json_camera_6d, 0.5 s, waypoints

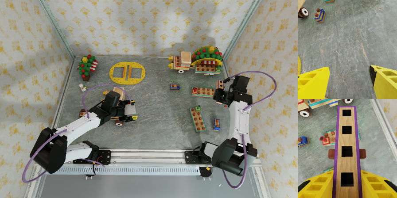R 387 -16 892, 5 -9 99, 95 31 -2, 31. L -82 67 926, 70 4 71, 15 97 -20, 61. Camera 954, 1 -49 -87
{"right": {"position": [0.387, -0.016, 0.892], "rotation": [0.307, -0.947, -0.098, 0.950, 0.310, -0.023], "gripper": 0.031}, "left": {"position": [-0.082, 0.067, 0.926], "rotation": [0.696, -0.248, -0.674, 0.149, 0.968, -0.202], "gripper": 0.061}}

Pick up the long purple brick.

{"right": {"position": [0.337, -0.013, 0.878], "rotation": [0.445, -0.880, 0.165, 0.888, 0.458, 0.045], "gripper": 0.000}, "left": {"position": [-0.003, 0.039, 0.932], "rotation": [0.530, -0.203, -0.823, 0.362, 0.932, 0.003], "gripper": 0.062}}
